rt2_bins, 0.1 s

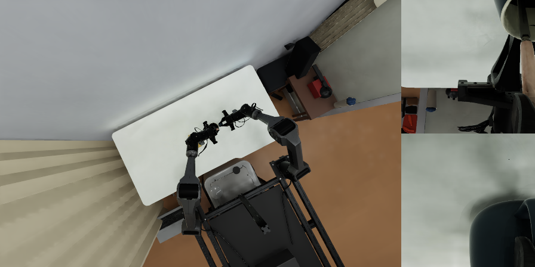R 410 -115 58, 1 65 -76, -100 1 0, 14. L 389 -56 155, -1 -70 -72, 100 -1 -1, 11. Camera 368 68 1048, 5 -3 -100, -46 -89 0

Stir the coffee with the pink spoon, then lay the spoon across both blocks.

0 128 128 128 128 128 128 255 131 130 140 128 128 128 255
